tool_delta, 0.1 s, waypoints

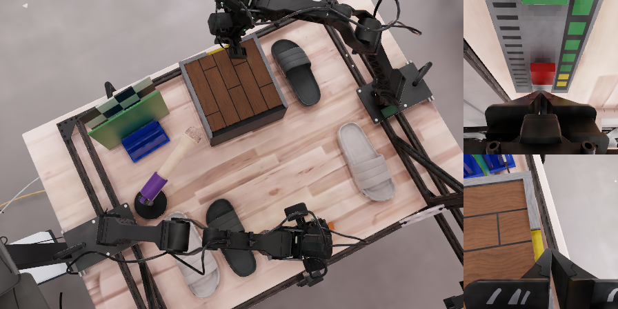R -27 1220 554, -55 83 -12, -22 -1 97, 0. L 253 1323 9, 53 83 18, -32 1 95, 0. Camera 1386, 1 98 18, 100 -1 0

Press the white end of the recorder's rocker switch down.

R500500500501499502501 L502500501499503500500
